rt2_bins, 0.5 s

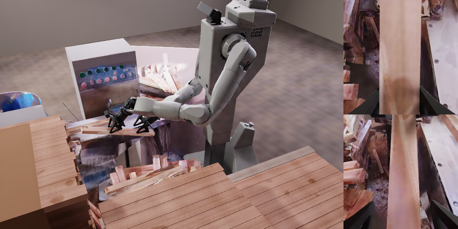R 615 85 69, 88 1 -48, 6 -99 9, 67. L 779 95 104, 67 -2 -74, 6 -99 8, 42. Base. Head 3 58. Camera 865 1636 1240, -25 -79 -56, -95 30 0

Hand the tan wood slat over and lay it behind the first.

0 142 129 121 130 128 128 62 128 128 128 128 128 128 255 128 128 128 128 128
